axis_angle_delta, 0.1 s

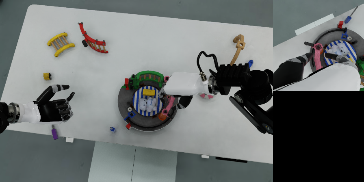R 340 -84 118, -52 25 -82, 48 88 -3, 25, tips -25 136 200, -32 178 214, -39 127 163, -60 130 156, -82 134 150. L 357 237 148, 84 -53 -12, -22 -13 -97, 35, tips 28 112 189, 30 183 200, 37 127 148, 58 132 142, 80 136 135. Camera 184 -1 773, 29 4 -96, 9 -100 -1

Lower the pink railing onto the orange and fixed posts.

right position: 0.5 -1.0 1.9; rotation: 0.29 0.27 -0.92 7.0; gripper: 2.4; thumb: 0.0 0.0 0.0; index: 0.0 0.0 0.0; middle: 0.0 0.0 0.0
left position: 0.0 0.0 0.0; rotation: -0.43 0.05 0.90 0.1; gripper: 3.9; thumb: 0.0 0.0 0.0; index: 0.0 -0.1 0.0; middle: 0.0 0.0 0.0
